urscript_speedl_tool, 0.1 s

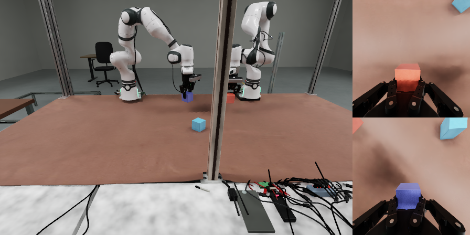R 79 419 1332, 3 100 1, -70 3 -72, 54. L 381 420 1304, 0 100 3, -100 0 9, 54. Camera 537, 0 40 91, 100 0 0

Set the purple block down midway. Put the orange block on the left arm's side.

speedl(in_tool([0.099, -0.079, 0.017, -0.01, -0.02, 0.12]), a=5) # right
rq_move(216) # right
speedl(in_tool([0.072, -0.123, 0.015, -0.01, 0.00, -0.21]), a=5) # left
rq_move(213) # left
